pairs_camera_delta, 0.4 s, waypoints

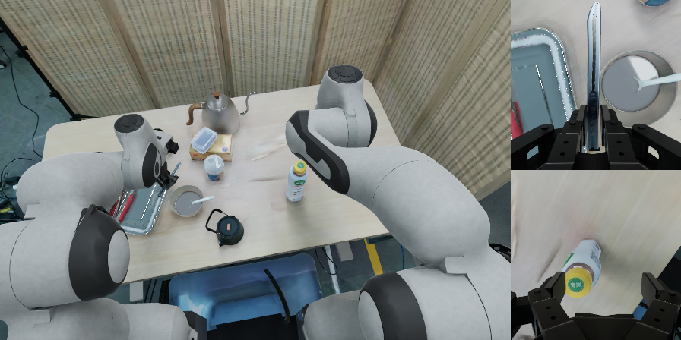R 185 -39 947, 1 48 88, 63 67 -38, 70. L -296 45 1062, 1 48 88, 93 32 -19, 12. Camera 1096, -1 -48 -88

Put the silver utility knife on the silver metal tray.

R: position x=+0 y=+0 z=+0 grip=+1 | L: position x=-126 y=+50 z=-6 rotation rx=-0.1 ry=-6.4 rz=-11.8 grip=-12
